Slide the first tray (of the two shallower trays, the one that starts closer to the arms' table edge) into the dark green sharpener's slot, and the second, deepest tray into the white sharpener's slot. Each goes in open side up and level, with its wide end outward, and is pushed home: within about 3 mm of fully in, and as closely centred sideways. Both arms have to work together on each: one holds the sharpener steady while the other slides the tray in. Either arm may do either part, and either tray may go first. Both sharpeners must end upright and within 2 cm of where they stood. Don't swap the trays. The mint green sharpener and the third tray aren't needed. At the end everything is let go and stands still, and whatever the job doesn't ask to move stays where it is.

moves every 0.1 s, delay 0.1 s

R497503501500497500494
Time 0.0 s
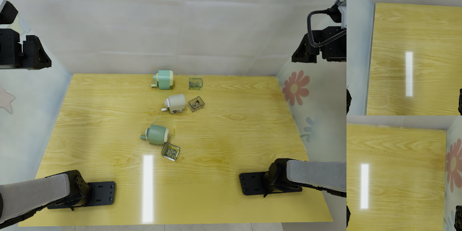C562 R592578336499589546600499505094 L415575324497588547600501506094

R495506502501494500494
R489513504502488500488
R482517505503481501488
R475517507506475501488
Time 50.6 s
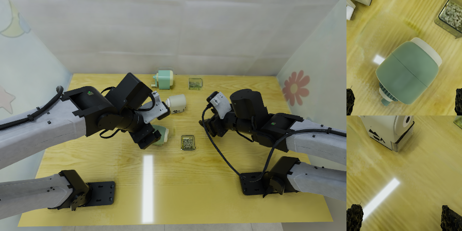C562 R530636318452571552574501567071 L483628305540590519550496413088

R504509473500529498500 L500486504511523485500
R508510474500531497500 L502487503511524484500
R509508476501533497500 L503489502511525483500
R506505478502530496500 L503489501511523484500
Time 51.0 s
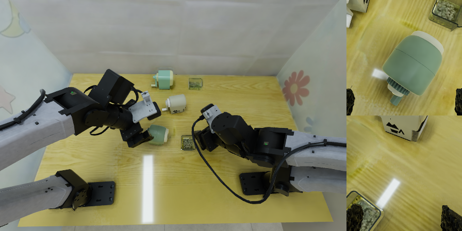C562 R525639305463573557585501553071 L479629306551585514536494407088

R504499479504531498500 L503489501511523483500
R504498478505532498500 L504489500511525483500
R506499479505529498500 L503491501510523484500
R511498483506527497500 L503494499509522485500
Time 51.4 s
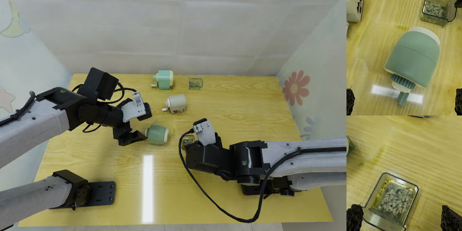C562 R518640295474575561593503537071 L477628307561578510522494403088

R515497488507524497500 L503496497507521486500
R516497489507520495500 L503496495506519487500
R516497492508517495500 L502496494505517489500
R517496495508514494500 L503494494505515490500
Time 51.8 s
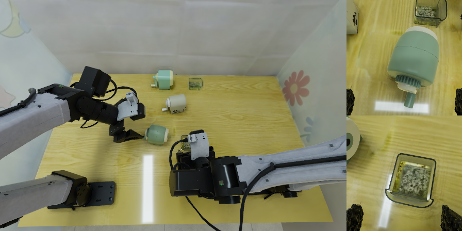C562 R515641288484575564598506517071 L476629308570572502507497400088

R519495501508510493500 L503493494504511492500
R519494502508507493500 L502493495503512492500
R518494502509506492500 L501493496502512491500
R516495500509505492500 L499493497502513490500
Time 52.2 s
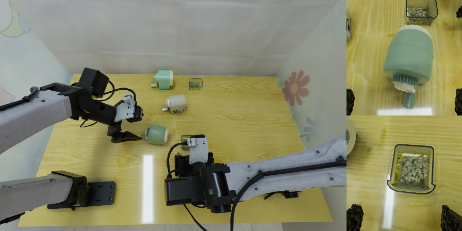C562 R515641286488576564599506511071 L475631307572569497500496400088

R514495499509505492500 L499491498503514489500
R516494502509504492500 L501488497504512491500
R517493505509502492500 L502488497503511491500
R519493508509501492500 L502488496502511491500
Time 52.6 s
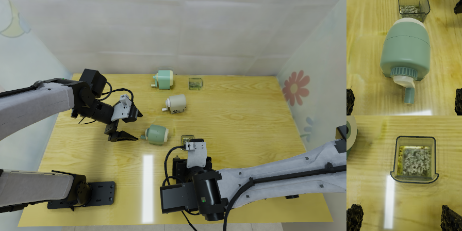C562 R514641284491576565600507506071 L474631307575565491490497401088

R518493508509500491500 L502489497501508492500
R518493508509500491500 L503490496501506493500
R518493508509500491500 L504488496502505494500
R516494507508499492500 L504488497501503495500
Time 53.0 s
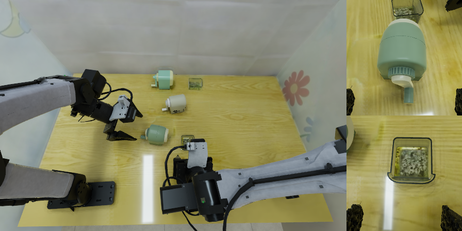C562 R516640285493574567600504506071 L473631306576563488485498401088

R513495506506499493500 L504489498501503495500
R510497505504500495500 L504489498500502495500
R507499503502500496500 L503491499500502496500
R505501501 L502494499
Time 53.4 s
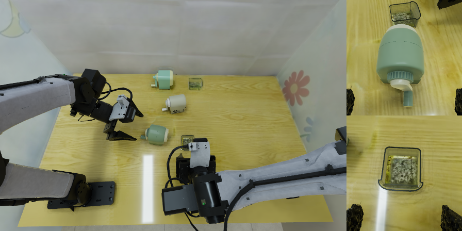C562 R518639286496571570600500506071 L474629306578561487484499401088

R503502500 L501497499
R501502500
R501502499
hold
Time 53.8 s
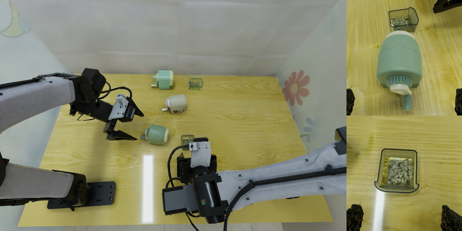C562 R519639286496571571600498507071 L474628306579560486483499401088

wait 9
R498505502 L503504500
R496508504500502500500 L506507500
R493517511500503501500 L515516499501501500500
R488523516499505502500 L522524499
R488517515499504504500 L519522497
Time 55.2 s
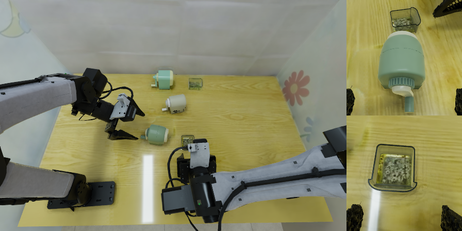C562 R519644288500570571600495504071 L477631306579560485482499402088

R489515516499502504500 L518522500
R489513514499500505500 L517519503503500500500
R490512514499500504500 L517519501
R491510512499500503500 L515518500
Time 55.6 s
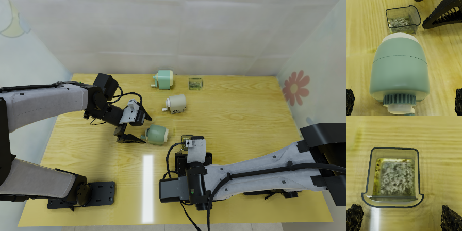C562 R518648292502570571600496502071 L482636305579560483481498402088

R490506509500499503500 L513516501
R492504507500499503500 L511515501
R493504507 L510515501
R494502506 L507512500
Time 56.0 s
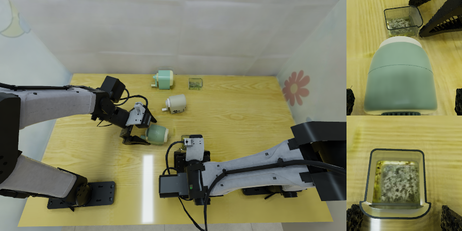C562 R517650293500571571600497502071 L486639305579559483481497402088

R494501506 L506512499
R494500505 L506512499
R495500505 L507513499
R495500505 L506512498
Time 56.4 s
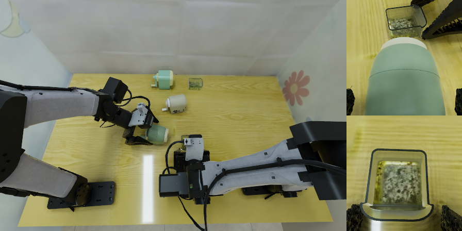C562 R517650294500571571600497503071 L487641305579559483481497402088

R495500505 L505510498
R496500504 L503509499
R497500503500500501494 L502508499502500501494
R498500501500500501494 L502508498502500501494
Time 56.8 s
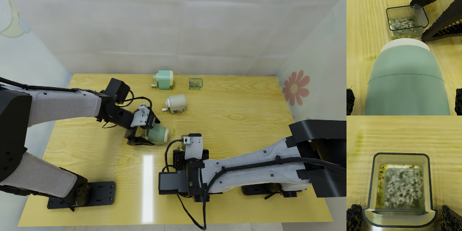C562 R516651295499571571600498502068 L488641306579559484482497402086

R499500501500500500488 L502507498502500501488
R500500500500500500488 L501507498502500501488
R500500500500500500488 L501506498502500501488
R500499500500500500488 L501504500502500501488
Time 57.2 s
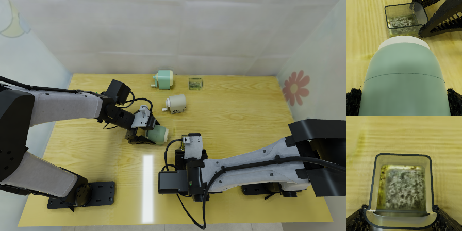C562 R516651295499571571600499503055 L488643305579560484482498402070

R500499500500500500489 L501502500501500500488
R500499500500500500494 L500500501501500500488
R500499500500500500494 L500500500501500500488
R500499500500500500494 L500500500501500500494
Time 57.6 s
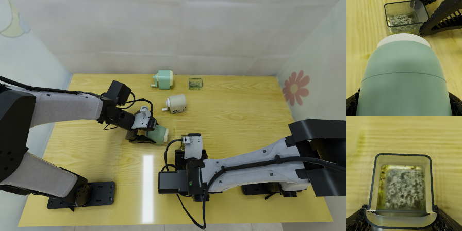C562 R516651295499571571600499503054 L488643305578560485482498402063

R500499500500500500504 L500500500501500500494
L500500500501500500494
L500500500501500500504
hold
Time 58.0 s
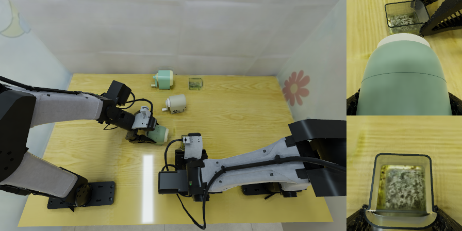C562 R516651295499571571600499503054 L488643305579560485482498402063

hold
R500499500500497500500 L499501499
R499498500500495500500
R499496500500487501500 L499502500
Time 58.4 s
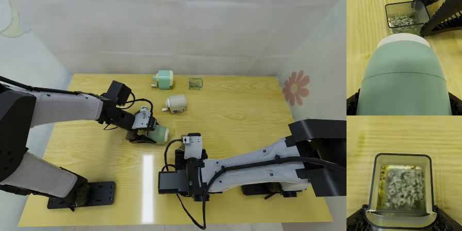C562 R516651295498570571600498505054 L488643305579560485482499402063

R499494499499481501500 L499502500
R498492499499476501500 L499502500
R491490498498473502500 L499502500
R485488498499471504500 L499502500
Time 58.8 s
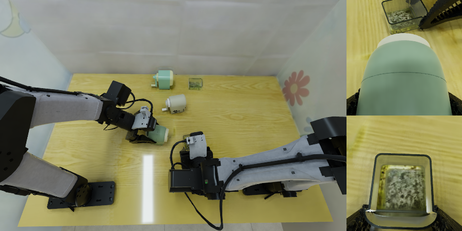C562 R520650295486571569596494526054 L488643305579560485482499402063

R482487497499470505500 L499502500
R480487496499469505500 L499502500
R479486495499468506500 L499502500
R479486496499468506500 L499502500
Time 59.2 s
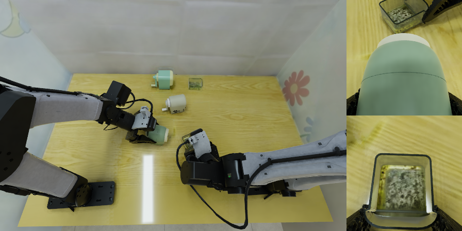C562 R520649296472573562587493548054 L488643305579560485482499402063

R479486497499467507500 L499502500
R479488499499466507500 L499502500
R478490500499465507500 L499502500
R477490500499464508500 L499502500
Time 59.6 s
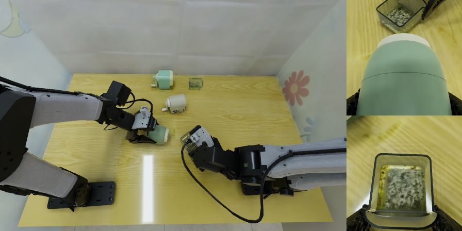C562 R522649298459575551572493569054 L488643305579560485482499402063

R475489499500463509500 L499502500
R476489498500463510500 L499502500
R477491496500462509500 L499502500
R477494494500468509500 L499502500
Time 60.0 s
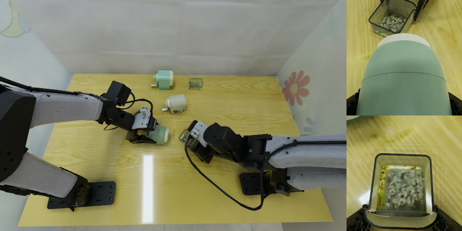C562 R520650302446576537552496585054 L488643305579560485482499402063

R475496492500474509500
R476498490500479508500 L499502500
R480499491500483506500
R483500492499487505500
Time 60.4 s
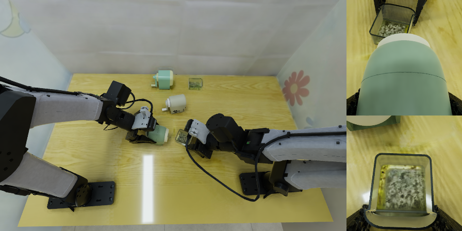C562 R516650302438573528537497593054 L488643305579559485482499402063

R484502493498491504500
R486503493498493503500
R490503494498495502500
R494503493498495501500
